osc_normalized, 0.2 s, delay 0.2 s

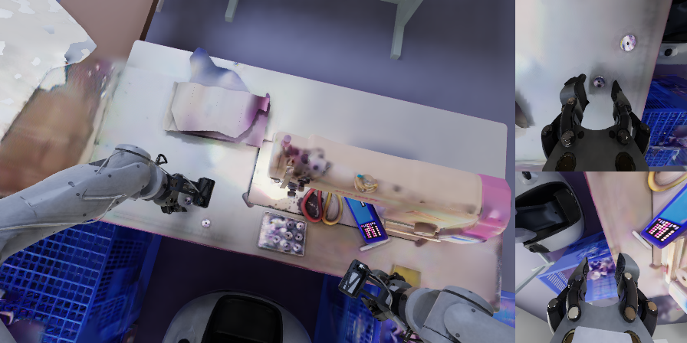R 279 -218 132, 7 20 -98, 94 -35 -1, 49. L 395 269 23, -1 -35 -94, -100 2 0, 42. Camera 297 90 916, 24 1 -97, 22 -97 5

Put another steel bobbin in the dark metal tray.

[0.000, 0.000, 0.000, 0.000, 0.000, 0.000, 0.17, 0.002, 0.001, 0.005, 0.005, 0.001, 0.002, 0.86]
